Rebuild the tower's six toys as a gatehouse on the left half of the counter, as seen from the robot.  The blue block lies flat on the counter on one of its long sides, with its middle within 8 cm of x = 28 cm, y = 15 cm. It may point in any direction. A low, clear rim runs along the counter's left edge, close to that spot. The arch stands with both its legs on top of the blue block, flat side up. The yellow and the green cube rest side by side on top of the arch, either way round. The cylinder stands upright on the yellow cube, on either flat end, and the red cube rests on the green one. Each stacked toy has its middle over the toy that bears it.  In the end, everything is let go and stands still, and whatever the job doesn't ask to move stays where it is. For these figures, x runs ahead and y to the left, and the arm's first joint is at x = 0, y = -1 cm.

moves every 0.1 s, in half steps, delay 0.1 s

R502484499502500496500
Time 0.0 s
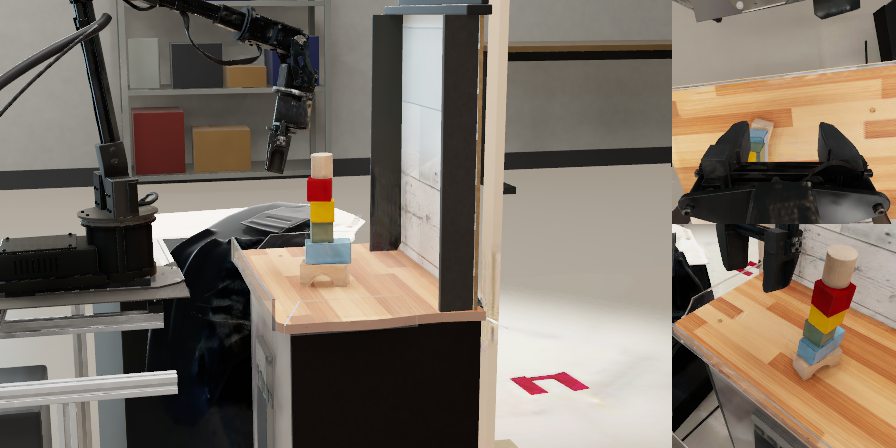C511 R477553597484598487489512599056

R502472496504498492500
R515454487505498489500
R528442478506498488500
R535452470506500488500
R539466465506500488500
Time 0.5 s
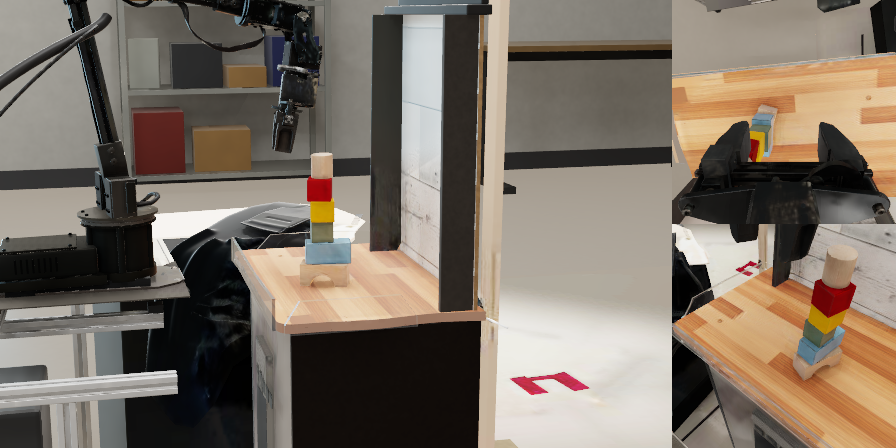C511 R481544595488599490487509599056

R539480465505498489500
R536490468504500492500
R531498471504498492500
R529504475504496492500
R525512480507496495500
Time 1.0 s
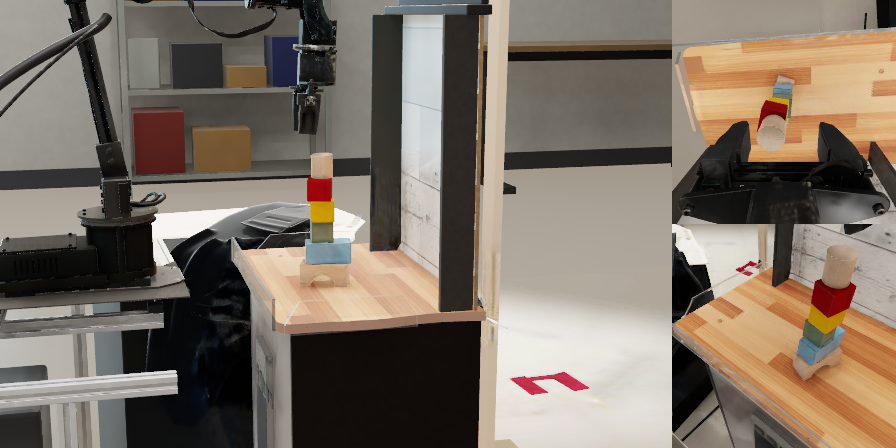C511 R489538587496600494484505599056

R524514486507496495500
R513512491
R508514494504496495500
R508516497505494497500
R504514499503498498500
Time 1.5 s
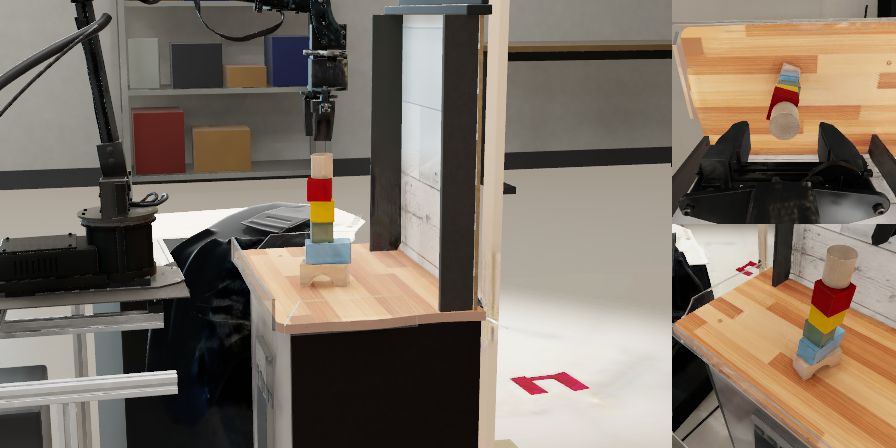C511 R493540585499600499479501598056

R501516502
R499518506
R497520507
R497514507
R501508504
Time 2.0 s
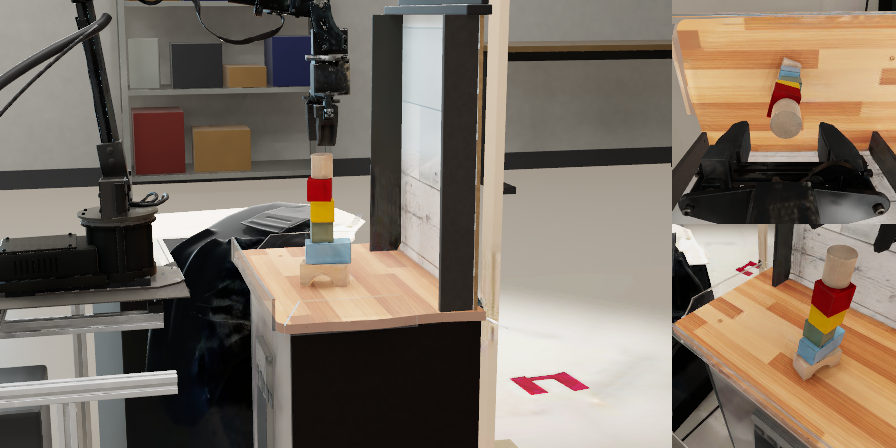C511 R494541585501600499478501598056

R500506503
R500508503
R500508503
R500506503
R500506503
R500506503
R500506503
R500506503
R500508503
R500506503
R500506503
R500506503
R500506503
R500506503
R500506503
R498504501
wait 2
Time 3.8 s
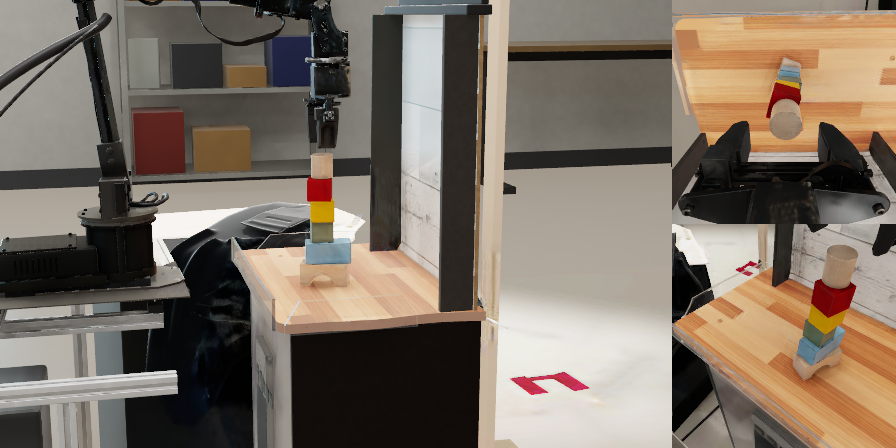C511 R494542585501600500478501598056

hold
R498514501
R500528500
R498520501
R498516501
R500518500
R498516501
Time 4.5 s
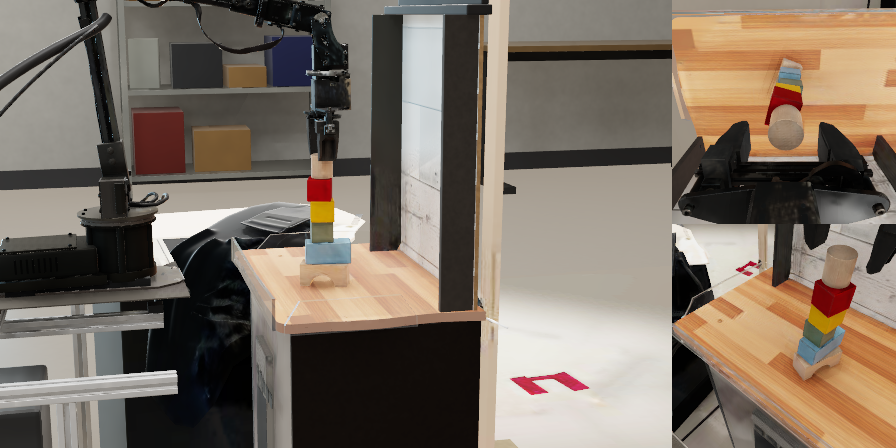C511 R494547585502600500478501598056

R498514501
R500514500
R500512500
R498512501
R496514501
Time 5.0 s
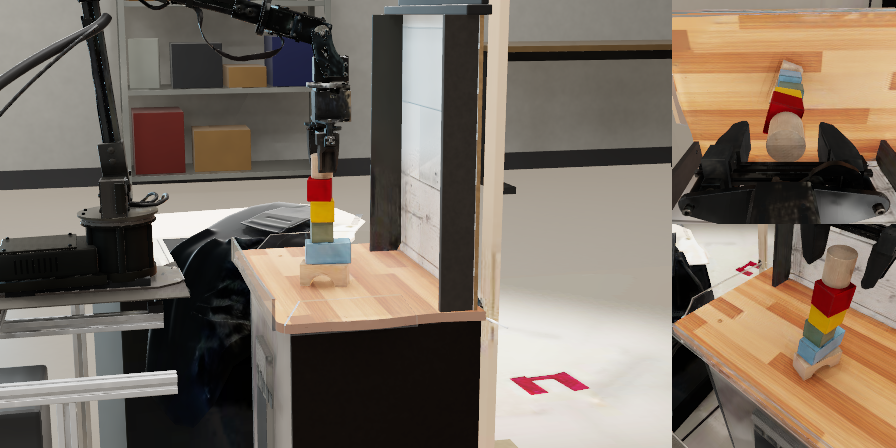C511 R494550585501600500478501598056

R498508501500498500460
R501500502500498500460
R501498502500500500460
R501498502500500500473
R501498502500498500473
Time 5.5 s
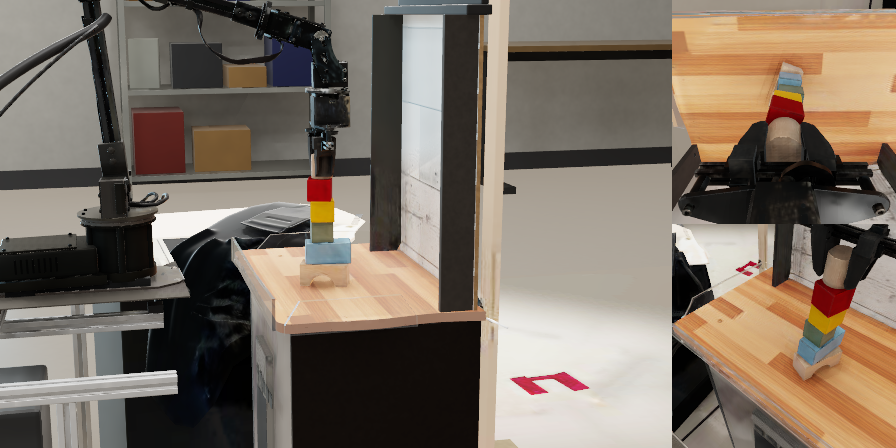C511 R494552585501600500478501598028

R501498502500498500473
R501484502
R501468502
R504470517
R510474535
R512500552
R512524562
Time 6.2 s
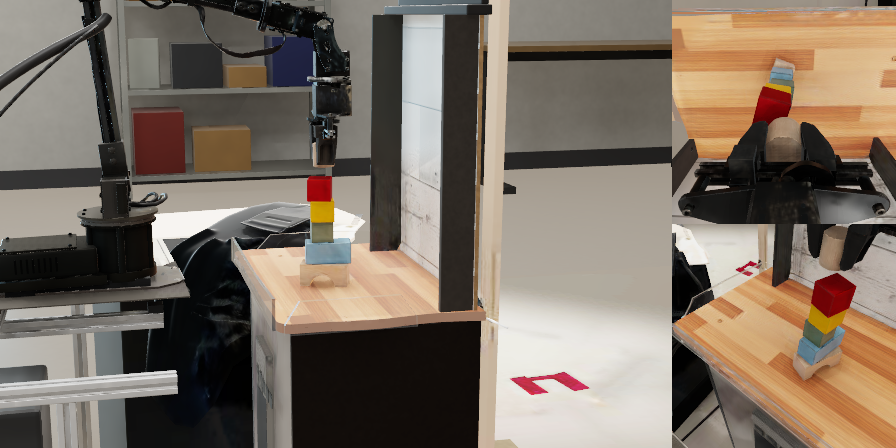C511 R494548589500600500479500598028

R510530559
R511538554
R513548550
R512554548
R506560540
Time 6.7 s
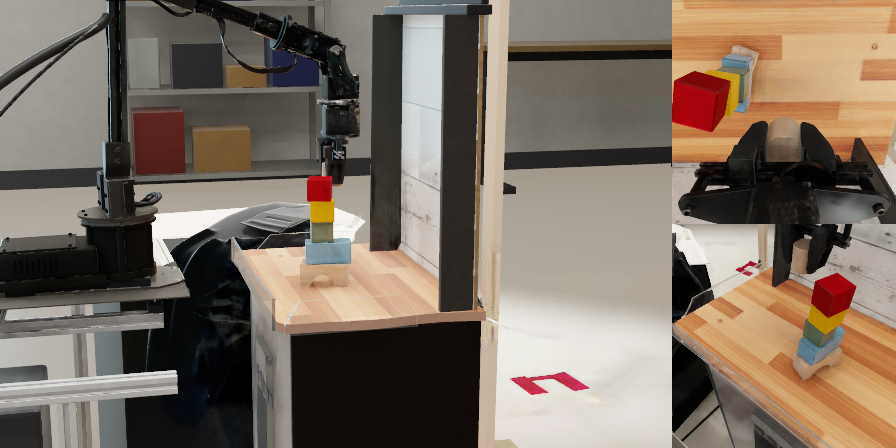C511 R497558601500600500478500598028

R505564535
R502546523
R499544516
R501552516
R499556513
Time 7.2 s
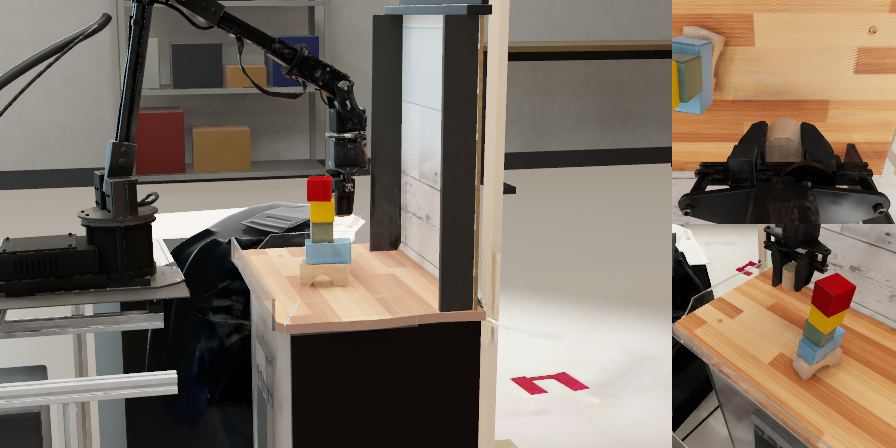C511 R500570608502600500477500597028

R499552508
R499544506
R499538506
R498522504
R498518501
